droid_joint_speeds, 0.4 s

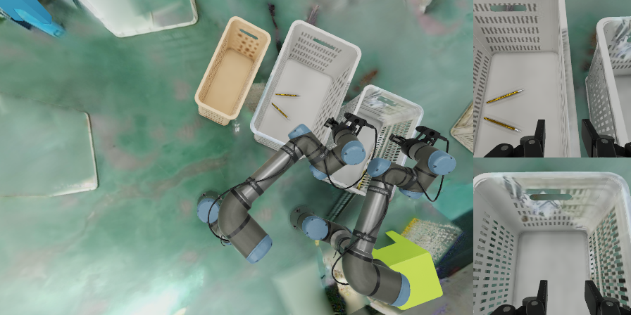R joints -101 -82 -99 -64 89 2, 502 -518 381, 42 -12 -90, -23 -97 2, 42. L joints -128 -105 -77 -58 103 -21, 520 -220 393, 54 -14 -83, -24 -97 1, 42. Camera 258 250 1434, 3 -5 -100, 17 -98 6

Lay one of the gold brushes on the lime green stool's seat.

[0.58, -0.02, 0.23, -0.44, -0.15, 0.56, 0.52, 0.49, 0.27, -0.33, 0.13, -0.25, 0.43, 0.52]
